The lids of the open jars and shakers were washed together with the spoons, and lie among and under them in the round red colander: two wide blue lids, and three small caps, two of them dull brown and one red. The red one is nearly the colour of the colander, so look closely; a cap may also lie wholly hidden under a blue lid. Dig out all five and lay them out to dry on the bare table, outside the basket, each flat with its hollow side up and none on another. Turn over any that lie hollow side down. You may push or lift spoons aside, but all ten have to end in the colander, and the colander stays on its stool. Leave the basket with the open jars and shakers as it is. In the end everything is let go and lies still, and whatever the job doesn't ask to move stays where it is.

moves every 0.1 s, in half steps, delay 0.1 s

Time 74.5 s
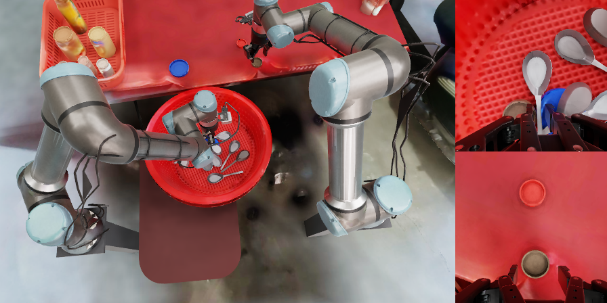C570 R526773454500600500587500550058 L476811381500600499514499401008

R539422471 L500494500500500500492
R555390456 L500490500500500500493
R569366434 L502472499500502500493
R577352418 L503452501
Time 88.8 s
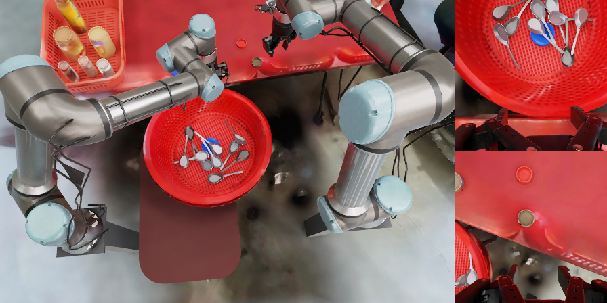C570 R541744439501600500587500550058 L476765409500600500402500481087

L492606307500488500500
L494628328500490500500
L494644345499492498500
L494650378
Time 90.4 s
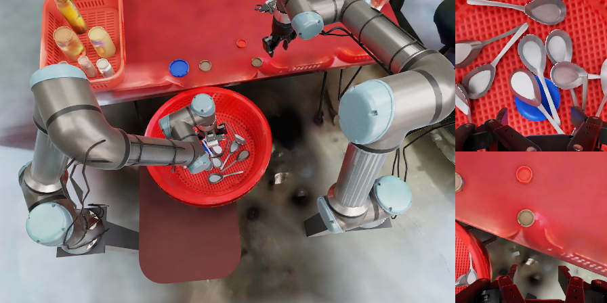C570 R541744439501600500587500550058 L475807375500600500403500474087

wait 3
L503506493498498501500
L503512491496498501500
L503518486493498500500
L504522485491500501500
L504522485491500501500
L505526489493500500500
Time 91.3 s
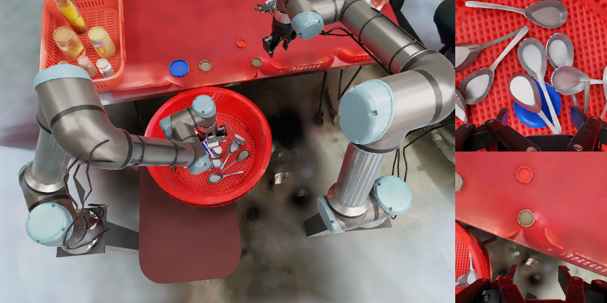C570 R541744439500600500587500550058 L476810373500600497403499474087

L503528493
L501530497
L502530499
L500530500
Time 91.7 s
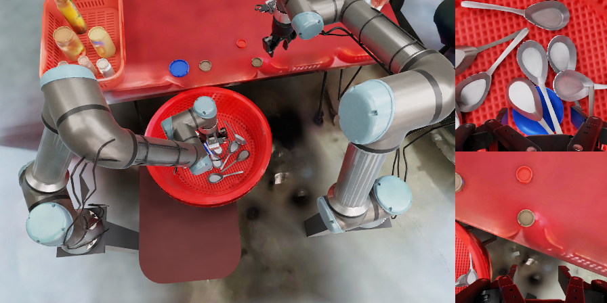C570 R541744439500600500587500550058 L476813372500600494403498474087

L501522502
L501516502
L501508502
L501504502
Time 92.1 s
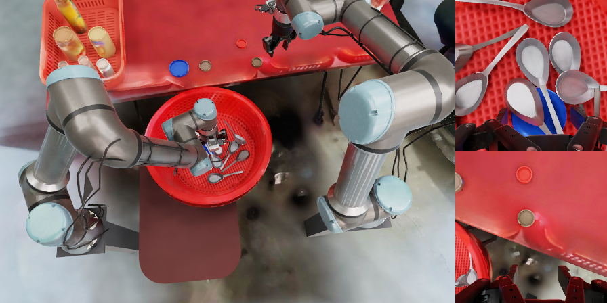C570 R541744439500600500587500550058 L476816371500600494403498474087

hold
hold
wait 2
R499500503 L501498502500500500460
R499500503501502502500 L501498502500500500460
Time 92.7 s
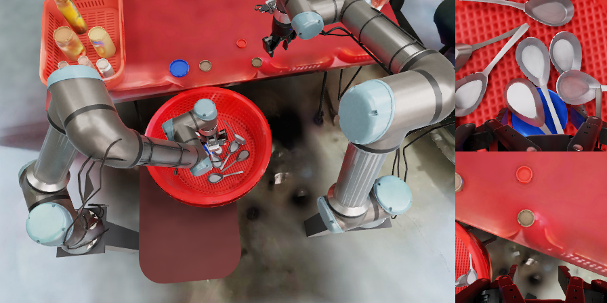C570 R541744439500600500587500550058 L476816372500600494403499474087

R488504511504512509500 L499500503500500500460
R477508520508522516500 L498500501
R454512539516544535500 L498500501503500501460
R433512555522564550500 L498498501503500501460
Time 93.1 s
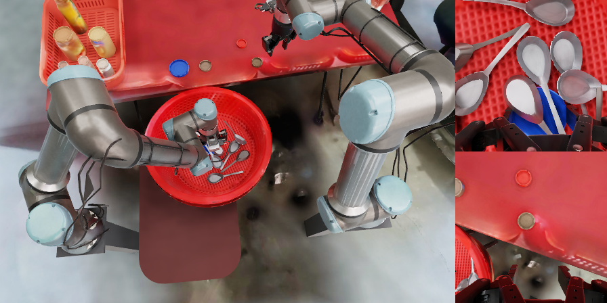C570 R539745441496600502589503545058 L476816372500600494404499474073

R411502565525586575500 L498494504509500503460
R396490571527602593500 L496490505515500504490
R391464557519606610500 L495484511530500509490
R392442540514604624500 L494478516541500511490
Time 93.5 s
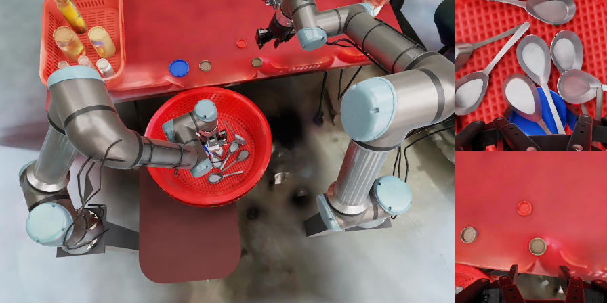C570 R528745449469593520595529511058 L476816372499600499404498474074

R403414503504592630500 L495474521556500515490
R414394469497578635500 L494470523567500517490
R431384434491560629500 L494468523577500520490
R444380410486544621500 L495464525582500521490
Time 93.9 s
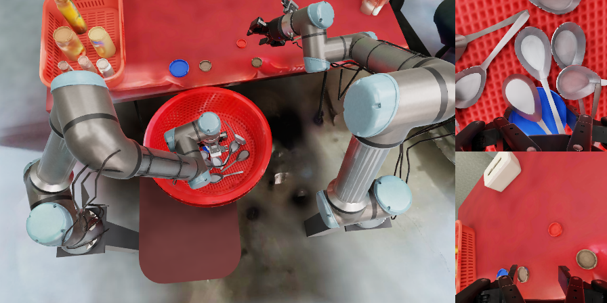C570 R516735450437566541564574480058 L475813375492597522404498473074

R459396404485528599500 L495462525585502522490
R472416405486516582500 L495462525588502523490
R483444429489508556500 L494466526578502519490
R490466453494504533500 L493470529570502518490
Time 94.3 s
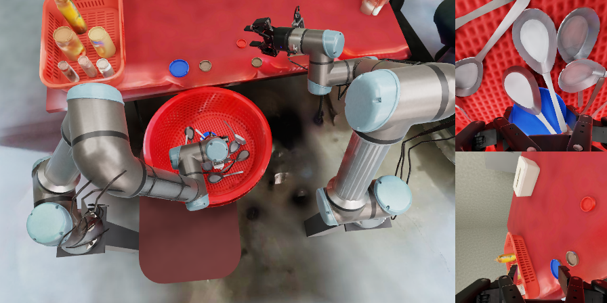C570 R511723440421538547527592470058 L474809378483582554404499473074

R495484472495500518500 L492474534549502512490
R498494487498500508500 L490480538536500510490
R498500494 L488484542521500505490
L487488545512500504490
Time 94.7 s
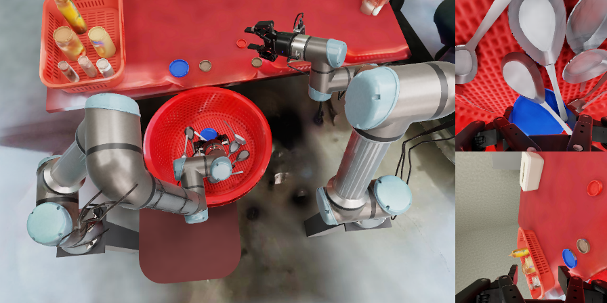C570 R511721437418533547520593469058 L473807382480569570404499473074

L487486548
L486484551500500500490
L484476552493500497490
L486466553486500497490
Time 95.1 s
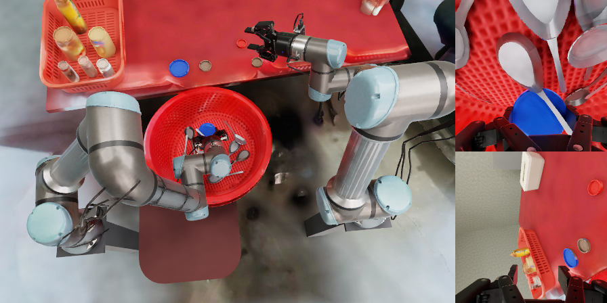C570 R511721437418533547519593469058 L472805388479567571404499473074

L488446549470502491490
L492426544456502489490
L502400525433508483490
L513378508412512480490
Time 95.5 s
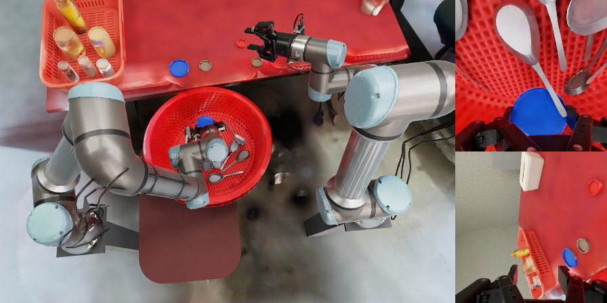C570 R511721437418533547519593469058 L470799393482577561404498473074

L528366488398520478490
L540360473391528475490
L541372467402528477490
L540388466416528480490
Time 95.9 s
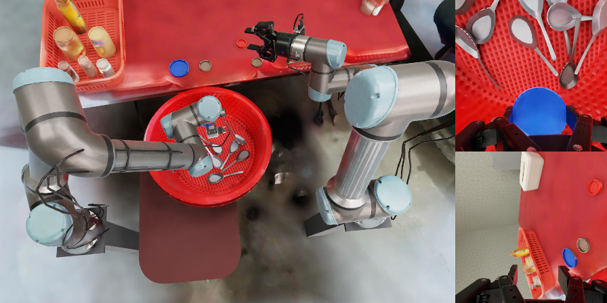C570 R511721437418533547519593469058 L474785392493597524402497482074

L529418475444520485490
L518446483464514490490
L510468490481508494490
L504482495491504497490
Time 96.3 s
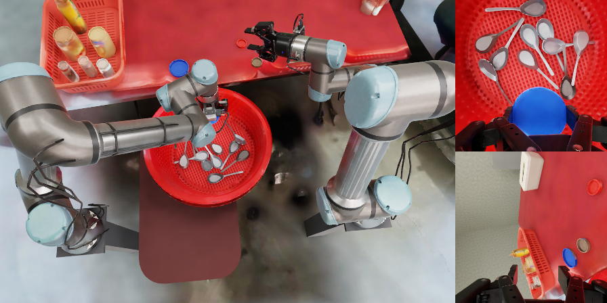C570 R511721437418533547519593469058 L477776389499600502400499491073

L502490499
L500494500
L500494500
L500496500
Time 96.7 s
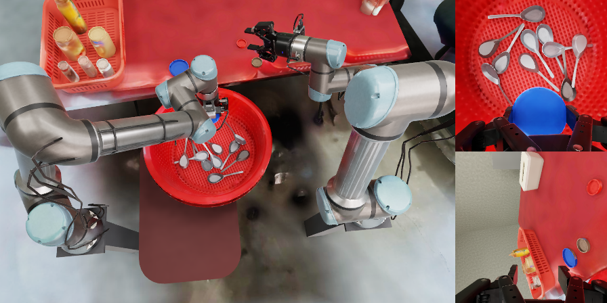C570 R511721436418533547519593469058 L477775389500600500400500492073

hold
hold
hold
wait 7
R500500500500500500460 L502496499498498497490
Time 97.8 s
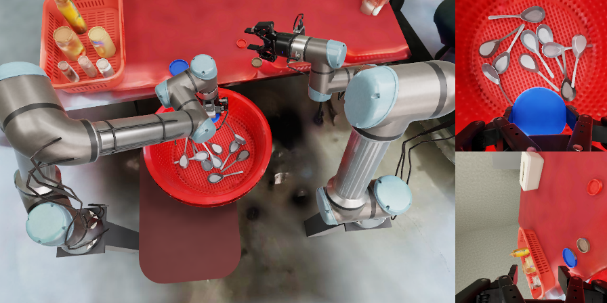C570 R511721436418533547519593469058 L477775389500600500400500492073

R500500500500500500460 L501492497496496493490
R497496495503498501460 L504470492488488479490
R493494490504498502490 L507452488482480466490
R479484469516492506472 L510420479469466444490
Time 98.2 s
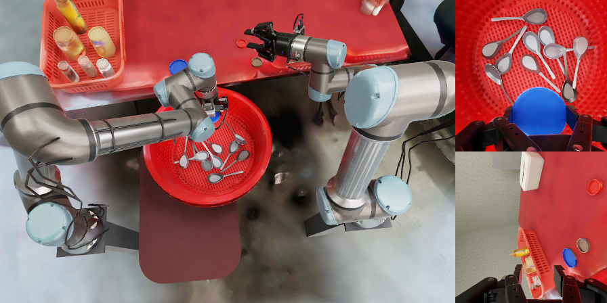C570 R511721436418532547519593469032 L478773388505600497401505489073

R465476449526486509487 L515392473459456426490
R446468413539476515500 L517368469450446408490
R431462385551470518500 L520350465443442398490
R425462355560464520500 L518344466442440397490
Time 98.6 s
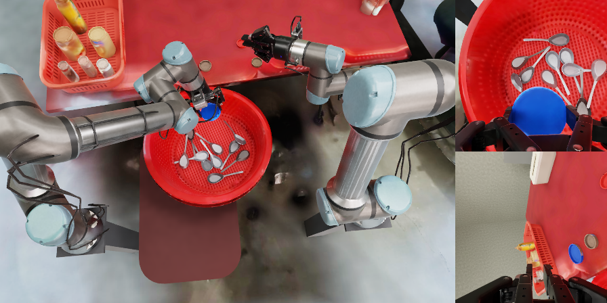C570 R506717430414523545517597482019 L480760385538591485411532467073

R425464333565460521500 L515342465442442397490
R433474316565460521500 L512350468446446403490
R439482304567460520500 L509360467451452410490
R450494299564460519500 L506376469454456418490
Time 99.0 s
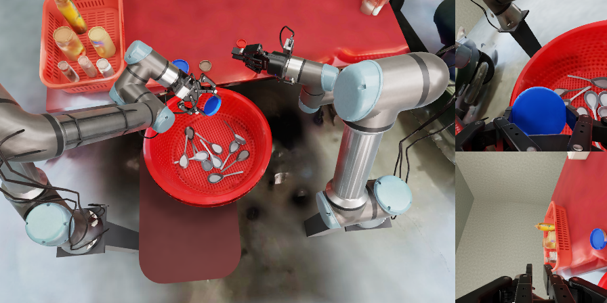C570 R497712410406504534508599512019 L483741382576562482442553438073

R459504293563460518500 L503388469458460424490
R470514303559464516500 L503402472462464434490
R477522313555466513500 L502412474466468439490
R484524341546472510500 L500430478471474450490
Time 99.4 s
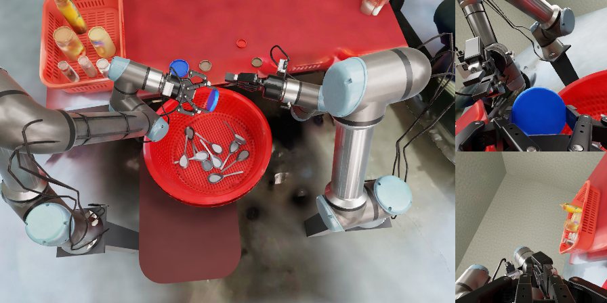C570 R492712386402490518497593537019 L484728379594533488471555422073

R489524370537476509500 L499444481476480458490
R495518411525484505500 L500464486484486472490
R496514445514490503500 L499480491489492483490
R499510470507494500500 L501492494494496492490
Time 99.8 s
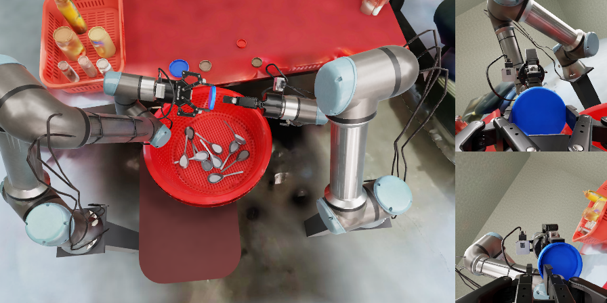C570 R491714371401485507491586550019 L484721377598516494486551415073

R500506486
R500504493
R499504496
hold
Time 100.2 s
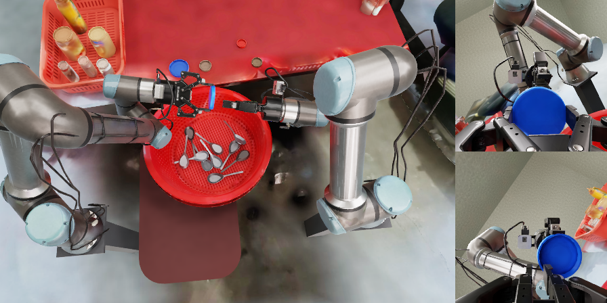C570 R491715370401485505490585551019 L484720377599515494488551415073

hold
hold
hold
hold
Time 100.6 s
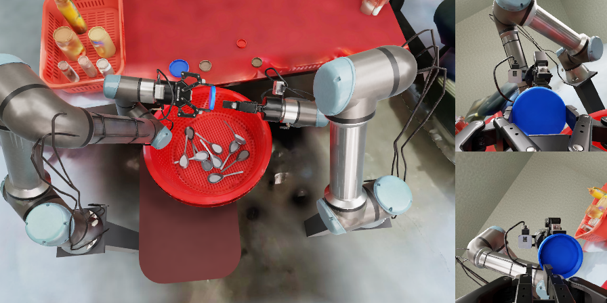C570 R491715369401485505490585551019 L484721377599515494488550414073

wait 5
R497498502
R493498504
R482494512499504496500
R472490519500504493500
R461488521500506490500
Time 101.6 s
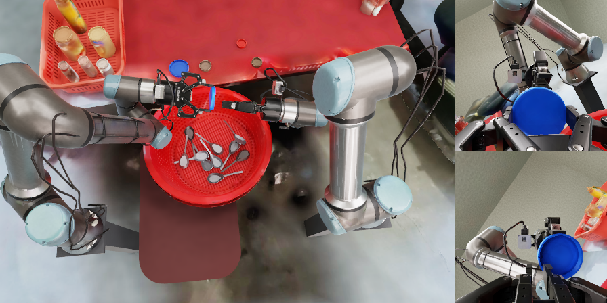C570 R490715370401487506491586551019 L484721377599515494488550414073

R455486523500506490500
R455488519502504492500
R454490514501502494500
R462492509
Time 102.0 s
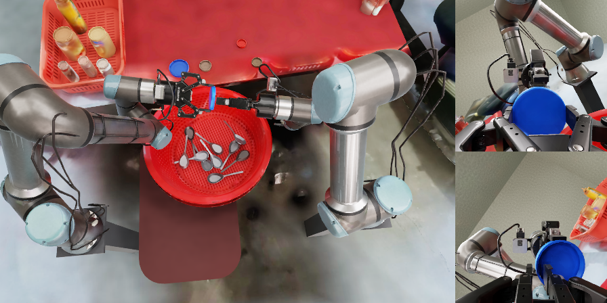C570 R484714373401491508496586551019 L484721377599515494488550414073

R468492507
R479494505
R488494503
R493496500
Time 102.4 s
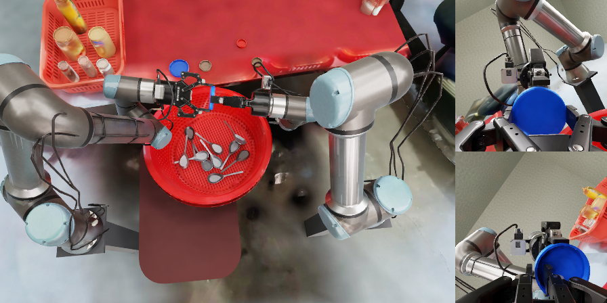C570 R481714373401491508496586551019 L484721377599515495488550414074

R496496501
R498496501
hold
hold
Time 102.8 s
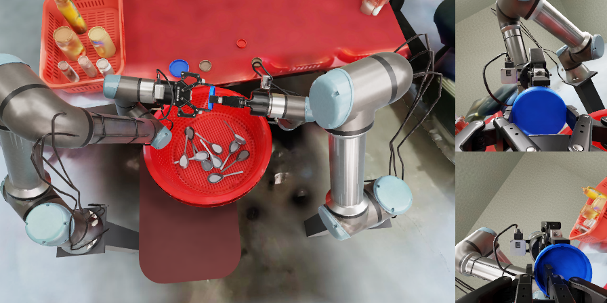C570 R481714373401491508496586551019 L484721377599515495488550414073

hold
R498496501500500500481
R498496501500500500481
R498496501500500500481
hold
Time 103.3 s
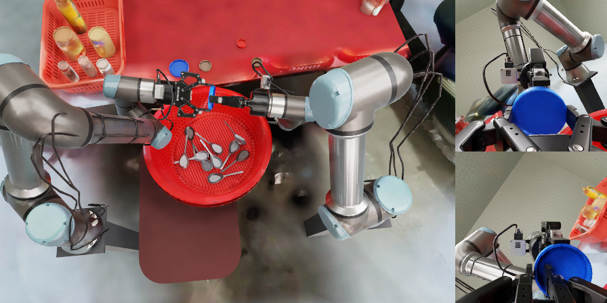C570 R481714373401491508497586551008 L484721377599515495488550414073

R500496500500500500491
R502496499500502500495
R502496499500502500495
R503496501
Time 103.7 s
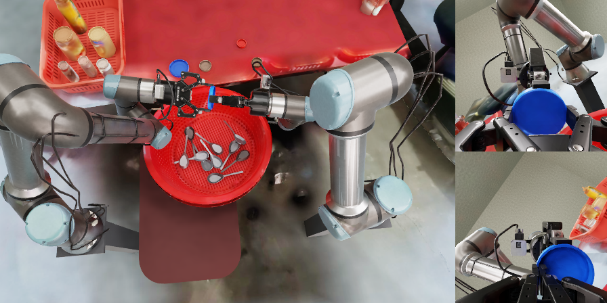C570 R481713373401491508497586551004 L484721377599515495488550414073

R501496502
hold
hold
hold
L500500500500500500515
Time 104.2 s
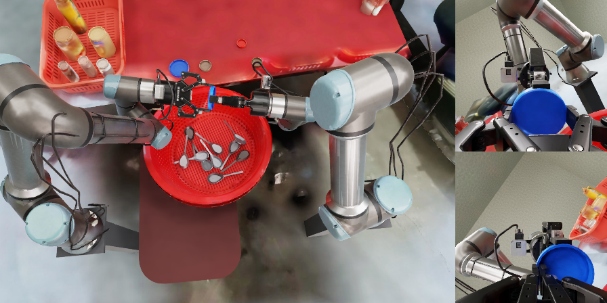C570 R481713373401492508497586551004 L484721377599515495488550414073

L500500500500500500515
R503498501 L497500499500500500515
R504498502 L496500501500498500515
R517500500 L481498501498496501512
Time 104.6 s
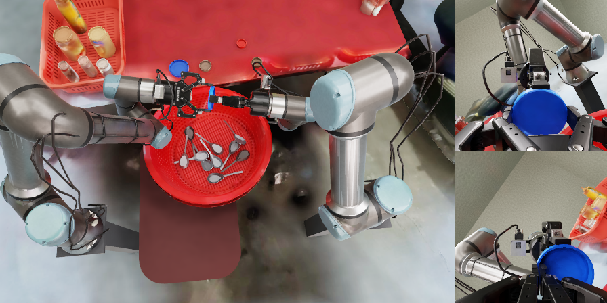C570 R481713373401492508497586550003 L484720377599515494488550415088

R529500500 L466496504498492501500
R542508508500500493497 L444490507499490506500
R552514516499500488497 L424486508500486510500
R549524530500500478497 L410482510500488522500
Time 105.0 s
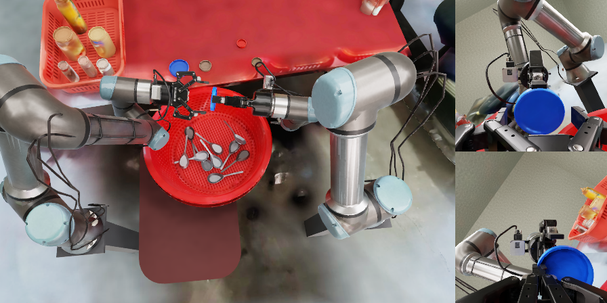C570 R484714373401493508498586550003 L480720377599516497489550414088

R544532543499500470497 L402478509501488530500
R531538556499500462497 L404476508502492542500
R519542564497500456497 L405474506502496549500
R514548570496500452497 L411474505502498552500
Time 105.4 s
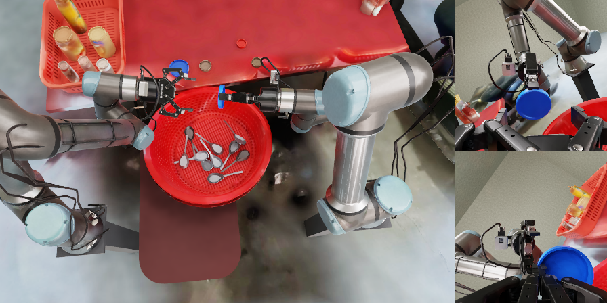C570 R489718379401506509510586550003 L469716378596529501487549414088

R509552574497498449497 L416476504501500555500
R509560581495498443497 L428480501501502548500
R508564586496498437497 L440482500501502540500
R509572603495498428497 L457488500499502527500
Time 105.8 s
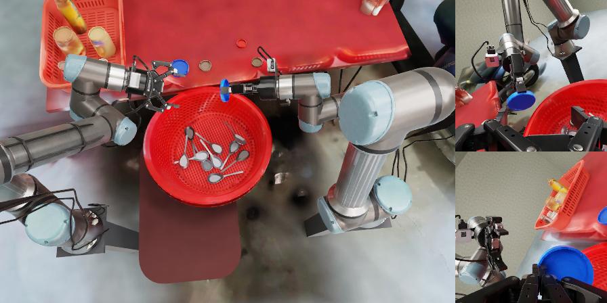C570 R489725389404528508528583548003 L460713379588548501476546414088

R510580614495498418497 L471492500500500517500
R511592633494498405497 L484496501500500510500
R514602648493498394497 L491500501
R515610664491498383497 L494500502
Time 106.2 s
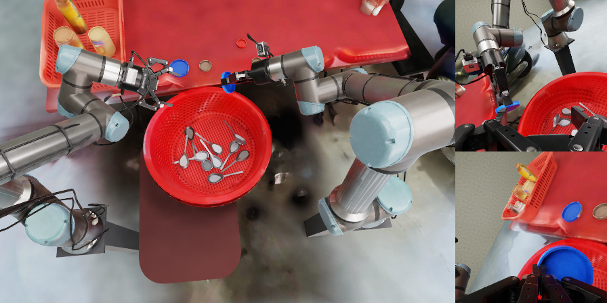C570 R490735404420559507556570545003 L457712378584554501473544414088

R517618677489498374497 L497502502
R519622681489498374497 L497502502
R519624681491498376497
R516628666492498392497
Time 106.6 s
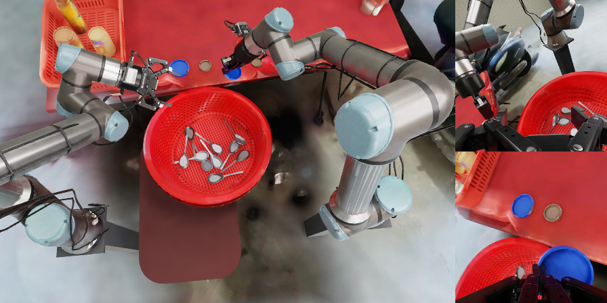C570 R492751426459591503583536543003 L457712378584554500472544414088

R515632650493498408497
R510632621497498435497
R508630596497498456497
R504612567499498474497
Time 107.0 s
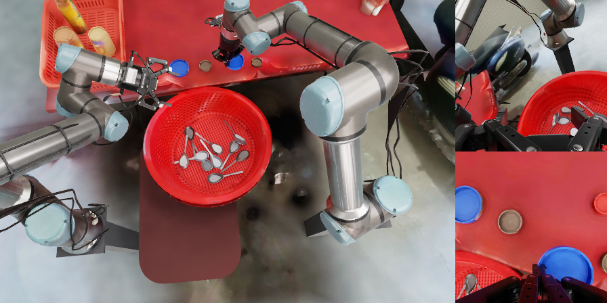C570 R493767443494600500590505543003 L457713379584554501472544414088

R503596547500500486497
R501570530500500493497
R501548519
R499528513
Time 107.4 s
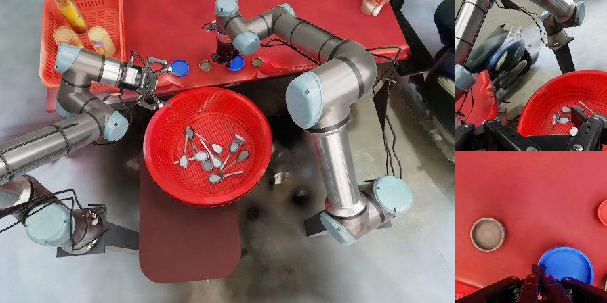C570 R494778448500600499590500543003 L457713379584555501473544414088

R500514507
R499506506
R501502504
R501500504
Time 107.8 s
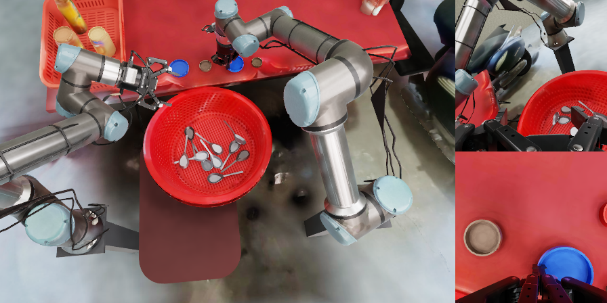C570 R493780448500600499590500543003 L457713379584555501473544414088

R501498504
R501498504
R501498504
R501498504
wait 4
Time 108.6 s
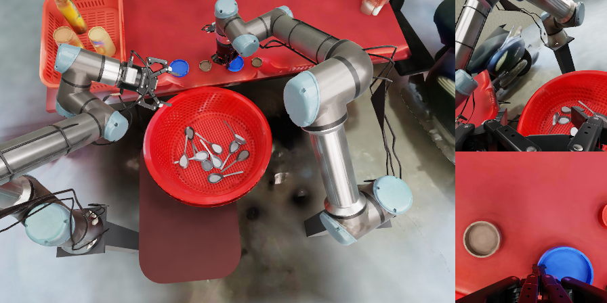C570 R494779449500600500590500543003 L457713379584555501473544414088

hold
hold
R499498498500500500540
R499496498500500500540
R502482496500500500540
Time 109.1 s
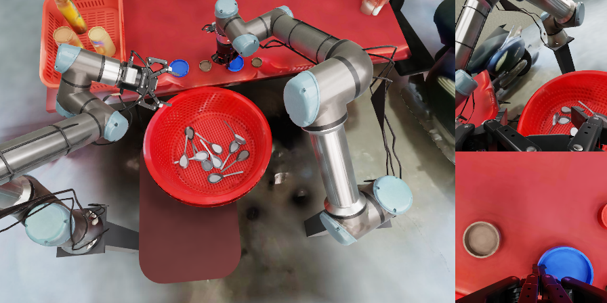C570 R494779449500600500590500543003 L457713379584555501473544414088

R503468493500500500540
R510440486500500500540
R515416480500500500540
R525392469500500500540
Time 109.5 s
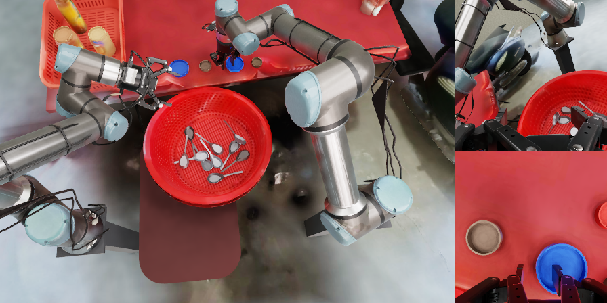C570 R494775448500600500590500543043 L457713379584555501473544414088

R533374460500500500540
R537372455500500500536
R538372453500500500523
R534392458500500500509
